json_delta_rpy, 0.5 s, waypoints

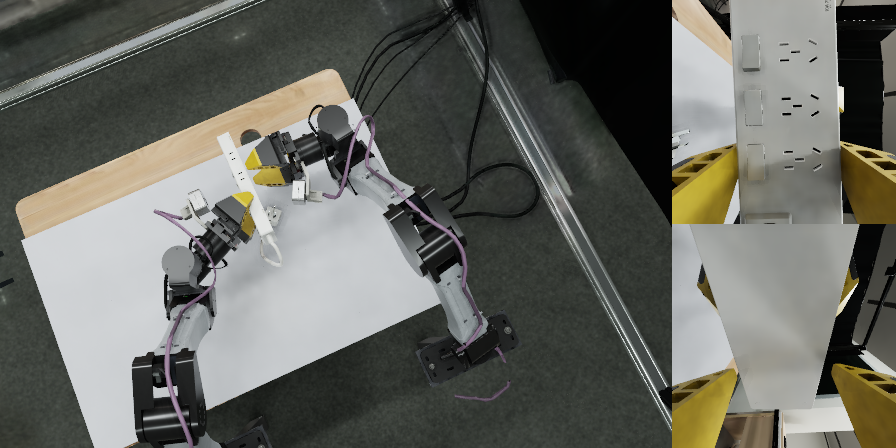R 486 -27 174, 2 100 -1, 2 1 100, 94. L 431 8 172, 43 -90 -2, 3 -1 100, 86. Camera 125 -34 1295, 18 -8 -98, -42 -91 0

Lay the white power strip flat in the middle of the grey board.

{"right": {"position": {"x": -31.7, "y": -59.6, "z": 5.8}, "rotation": {"roll": 0.2, "pitch": 15.0, "yaw": -10.8}, "grip": 1.00}, "left": {"position": {"x": -1.8, "y": 18.3, "z": -4.2}, "rotation": {"roll": 13.9, "pitch": -7.6, "yaw": -0.6}, "grip": 0.49}}
